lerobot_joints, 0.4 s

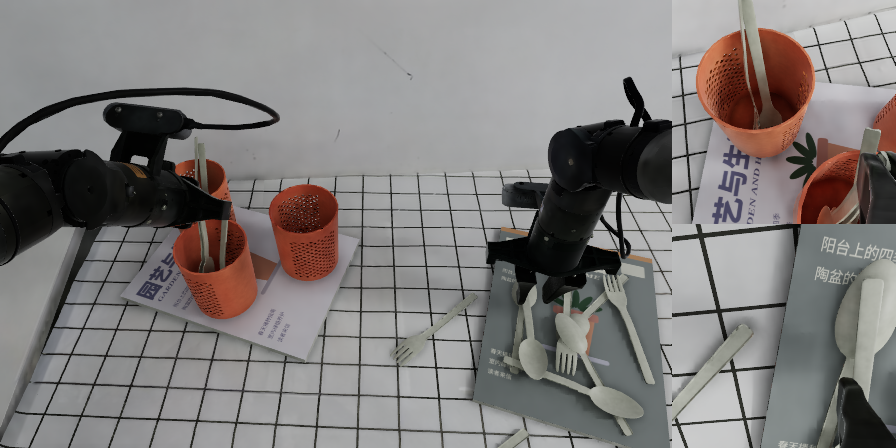R joints 12 112 -76 0 59 23, 353 -209 50, -4 -1 -100, -16 -99 1, 23. L joints -13 89 -60 -8 22 11, 412 203 175, 67 -18 -72, -27 -96 -1, 2. Camera 2 24 580, 67 3 -74, 0 -100 -4
{"right_j1.pos": 11.9, "right_j2.pos": 112.2, "right_j3.pos": -75.5, "right_j4.pos": 0.1, "right_j5.pos": 59.3, "right_j6.pos": 22.7, "right_grip.pos": 24, "left_j1.pos": -12.9, "left_j2.pos": 88.5, "left_j3.pos": -59.9, "left_j4.pos": -8.4, "left_j5.pos": 21.6, "left_j6.pos": 10.8, "left_grip.pos": 2}

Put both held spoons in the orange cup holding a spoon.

{"right_j1.pos": 11.6, "right_j2.pos": 112.5, "right_j3.pos": -75.2, "right_j4.pos": 1.0, "right_j5.pos": 58.2, "right_j6.pos": 22.0, "right_grip.pos": 22, "left_j1.pos": -12.8, "left_j2.pos": 88.3, "left_j3.pos": -59.9, "left_j4.pos": -8.7, "left_j5.pos": 21.7, "left_j6.pos": 10.7, "left_grip.pos": 0}
